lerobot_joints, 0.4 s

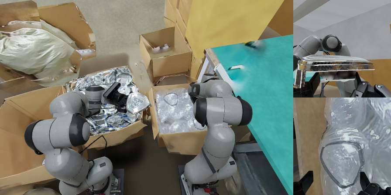R joints 9 19 -23 -126 1 118 -105, 413 -435 434, -43 0 -90, 90 -2 -43, 88. L joints 25 5 -25 -132 -77 54 134, 322 44 815, -54 -77 35, -82 58 0, 67. Camera -107 -7 1551, 54 0 -84, -5 -100 -3
{"right_j1.pos": 8.6, "right_j2.pos": 18.9, "right_j3.pos": -23.2, "right_j4.pos": -125.8, "right_j5.pos": 0.8, "right_j6.pos": 118.0, "right_j7.pos": -105.1, "right_grip.pos": 99, "left_j1.pos": 24.7, "left_j2.pos": 5.5, "left_j3.pos": -24.7, "left_j4.pos": -132.5, "left_j5.pos": -76.5, "left_j6.pos": 53.7, "left_j7.pos": 133.9, "left_grip.pos": 76}

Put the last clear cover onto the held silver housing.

{"right_j1.pos": 8.1, "right_j2.pos": 19.5, "right_j3.pos": -23.1, "right_j4.pos": -126.1, "right_j5.pos": 3.6, "right_j6.pos": 118.9, "right_j7.pos": -102.8, "right_grip.pos": 100, "left_j1.pos": 24.7, "left_j2.pos": 5.5, "left_j3.pos": -24.7, "left_j4.pos": -132.5, "left_j5.pos": -76.5, "left_j6.pos": 53.7, "left_j7.pos": 133.9, "left_grip.pos": 31}
